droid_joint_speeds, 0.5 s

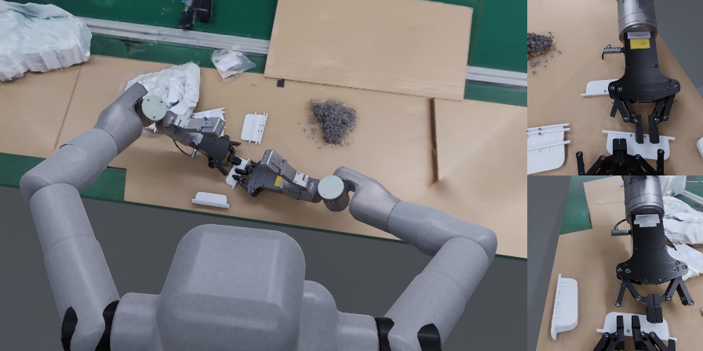R joints 53 35 -99 -84 54 -13 13, 396 61 14, 25 91 -34, 96 -27 0, 10. L joints -72 33 110 -53 -58 -23 -65, 433 70 12, -22 -80 -56, -96 27 -1, 0. Camera -15 -25 1175, 34 2 -94, 7 -100 0

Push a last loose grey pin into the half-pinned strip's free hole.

[-0.01, 0.03, -0.01, -0.07, -0.02, 0.01, -0.04, 0.84, 0.00, 0.00, 0.00, 0.00, 0.00, 0.00, 0.00, 1.00]
